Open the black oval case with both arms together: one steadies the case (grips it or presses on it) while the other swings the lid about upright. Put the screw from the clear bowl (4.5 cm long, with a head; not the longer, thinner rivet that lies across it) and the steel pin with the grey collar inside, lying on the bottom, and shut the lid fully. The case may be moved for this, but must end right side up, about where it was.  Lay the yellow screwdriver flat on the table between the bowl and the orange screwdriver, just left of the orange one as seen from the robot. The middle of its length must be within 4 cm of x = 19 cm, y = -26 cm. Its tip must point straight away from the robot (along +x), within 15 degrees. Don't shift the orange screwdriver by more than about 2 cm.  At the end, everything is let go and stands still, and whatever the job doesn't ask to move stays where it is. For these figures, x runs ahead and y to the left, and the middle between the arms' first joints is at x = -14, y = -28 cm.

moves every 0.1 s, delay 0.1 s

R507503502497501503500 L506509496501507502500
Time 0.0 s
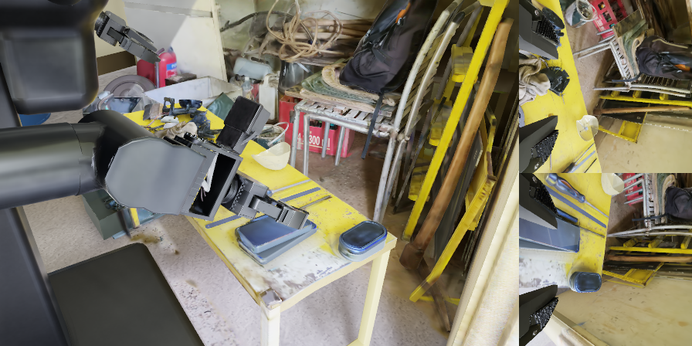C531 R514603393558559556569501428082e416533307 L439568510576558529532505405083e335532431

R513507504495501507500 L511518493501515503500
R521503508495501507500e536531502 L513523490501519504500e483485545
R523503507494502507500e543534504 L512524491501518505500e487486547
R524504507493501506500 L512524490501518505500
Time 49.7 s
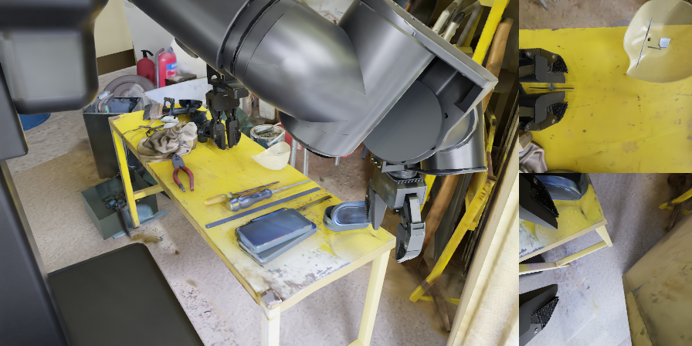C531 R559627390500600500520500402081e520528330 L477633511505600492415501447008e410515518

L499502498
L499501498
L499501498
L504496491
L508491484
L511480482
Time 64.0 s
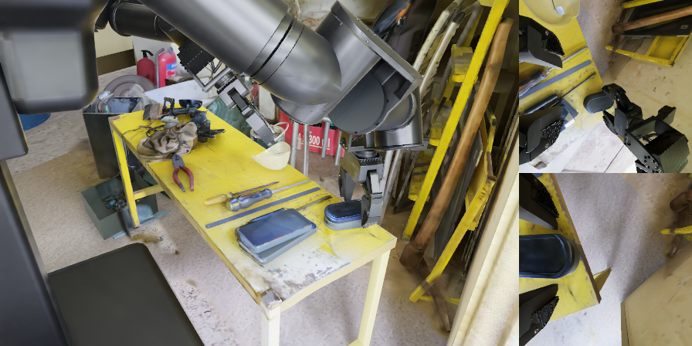C531 R553636426500600500521500402076e519535363 L511600449563574477499470405059e400535508

R501500500500500500486
R500500500500500500495
R500500500500500500495
R500500500500500500495
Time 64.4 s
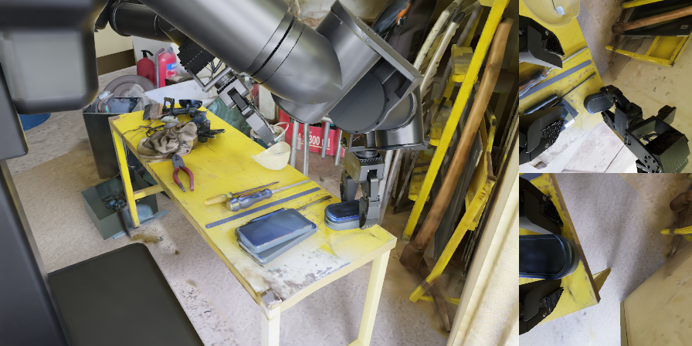C531 R554636426500600500521500402062e519535363 L511600449563574477499470405059e400535508

R500500500500500500505
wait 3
R503500488500495500500
R506500476500490500500
R509500469499489500500
R508500473499490500500
R505500480499492500500
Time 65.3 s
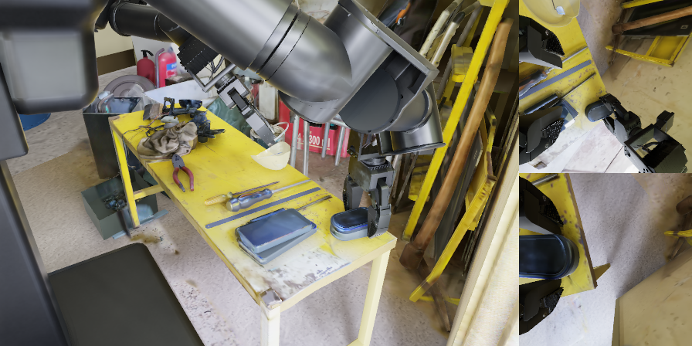C531 R555637418499600501533501406062e521533359 L511600449563574477499470405059e400535508

R503500482499491499500
R500500485500490499500
R499501487500491500500
R500501492499494500500
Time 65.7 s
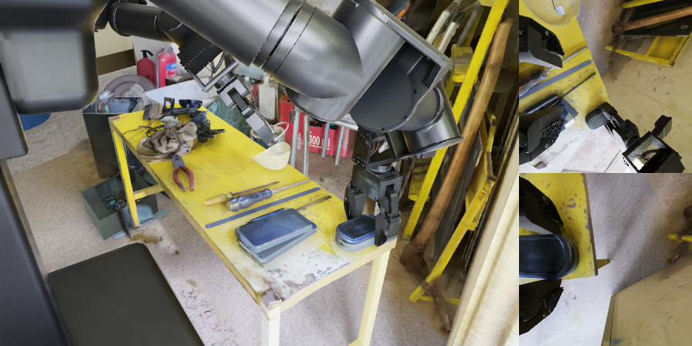C531 R556637411500600500545500411062e523531355 L511600449563574477499470405059e400535508

R500501493499495500500
R499501492500495500500
R499501490499494500500
R498501491499494500500
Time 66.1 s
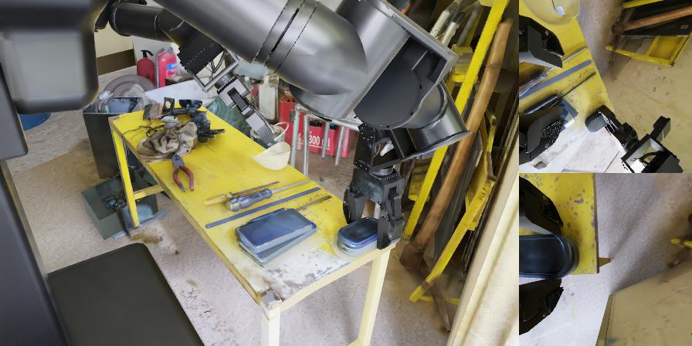C531 R556637409500600500552500414062e523530354 L511600449563574477499470405059e400535508

R498501491499494500500
R499501493500496500500
R500501496
R500501498
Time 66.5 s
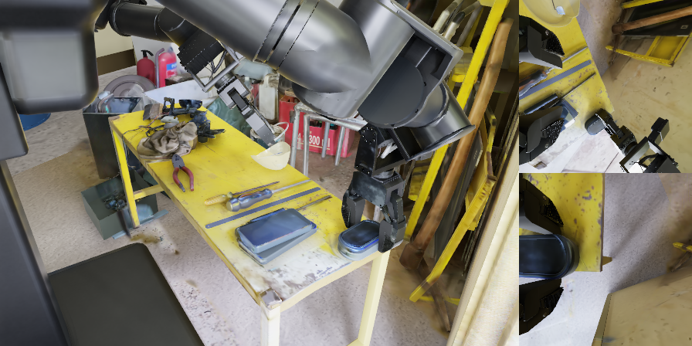C531 R556637407500600500557500418062e524529353 L511600449563574477499470405059e400535508

R499501498
R499501498
hold
hold
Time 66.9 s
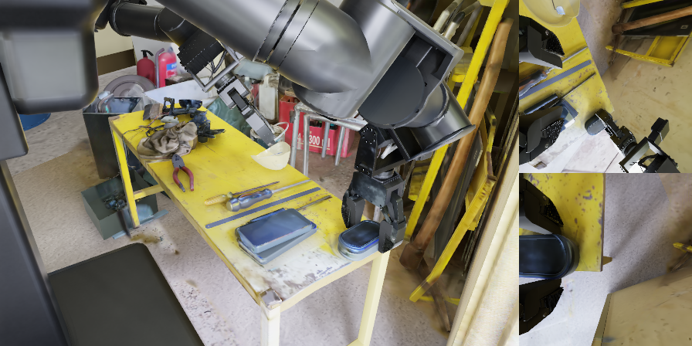C531 R556637406500600501557500418062e524529352 L511600449563574477499470405059e400535508

hold
R500501499499500500516
R500501499499500500516
R500500500500500500514
R500499501501500500508
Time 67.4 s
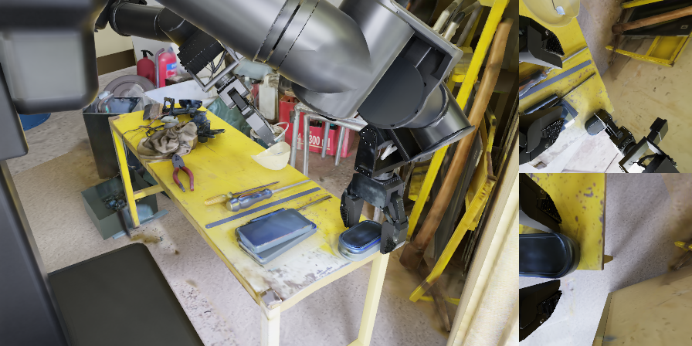C531 R556637406500600499557500418072e524529353 L511600449563574477499470405059e400535508

hold
R501499502
R501499502
hold
R501485501
R500471500
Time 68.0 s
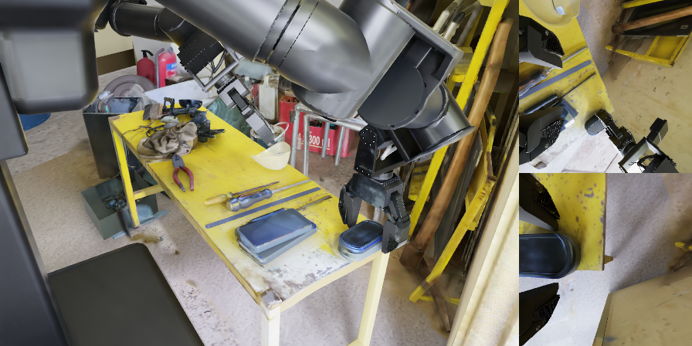C531 R555636406500600500557500418078e524529351 L511600449563574477499470405059e400535508

R497460498
R492455496
R490462495
R489473495
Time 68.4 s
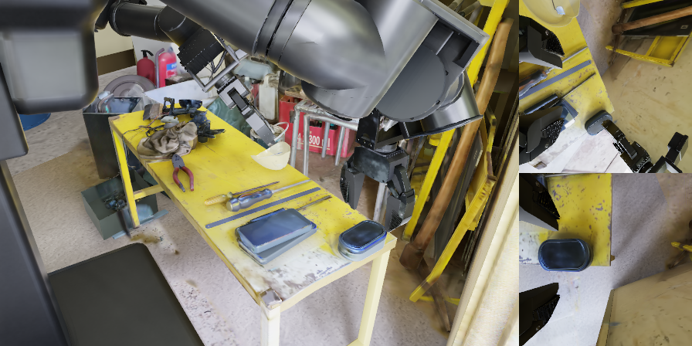C531 R554621404500600500557500418078e525525343 L511600449563574477499470405059e400535508

R493487498
R497496500
hold
hold
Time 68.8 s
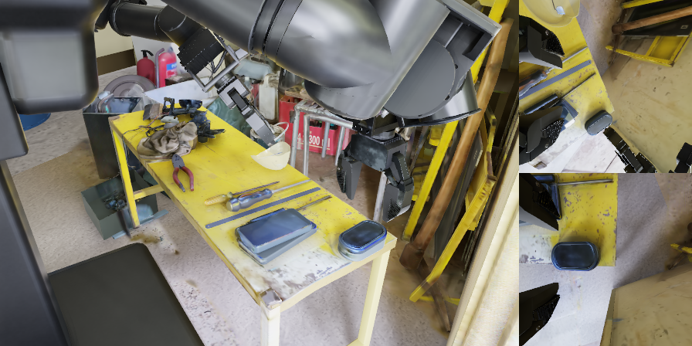C531 R552616403500600500557500418078e525523338 L511600449563574477499470405059e400535508

hold
hold
hold
hold
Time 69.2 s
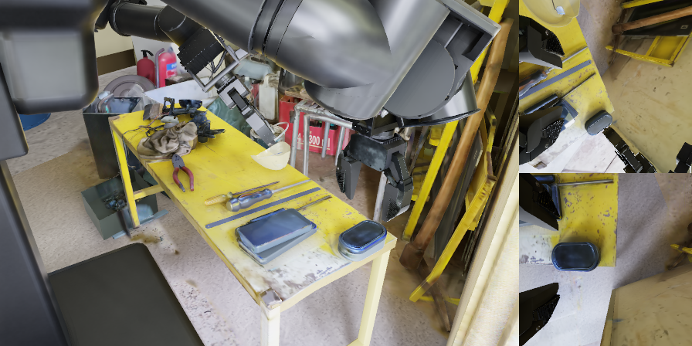C531 R552616403500600500557500418078e525523338 L511600449563574477499470405059e400535508

hold
hold
hold
hold
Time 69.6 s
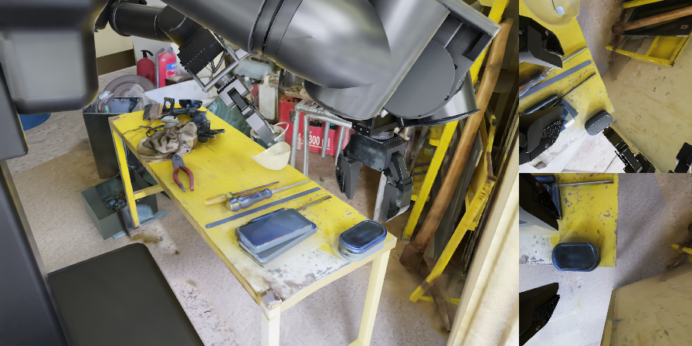C531 R552616403500600500557500418078e525523338 L511600449563574477499470405059e400535508

hold
hold
hold
hold
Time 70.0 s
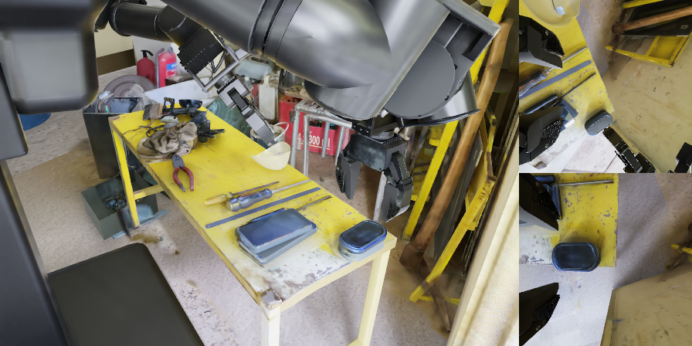C531 R552616403500600500557500418078e525523338 L511600449563574477499470405059e400535508

done
